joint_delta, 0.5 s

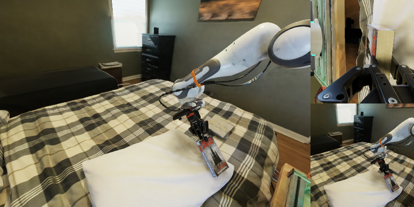R joints -12 48 6 -92 2 85 88, 431 -23 225, -79 21 -57, 59 1 -81, 24. Camera 263 485 710, 64 -57 -52, -64 -77 5

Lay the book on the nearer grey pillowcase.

R500498500503500489500476
